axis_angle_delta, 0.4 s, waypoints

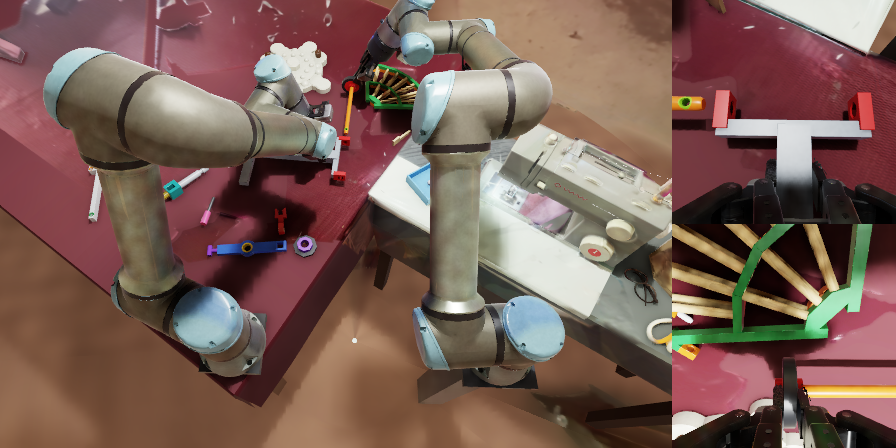R 785 20 75, 4 47 -88, -100 8 0, 13. L 523 118 39, -3 -34 -94, -100 8 0, 29. Camera -198 44 975, 47 3 -88, 3 -100 -1

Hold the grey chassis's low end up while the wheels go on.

right position: 0.0 0.0 -0.4; rotation: 0.03 0.55 -0.83 0.3; gripper: 0.0
left position: 0.1 0.0 0.6; rotation: -1.00 0.05 0.00 1.1; gripper: 0.0
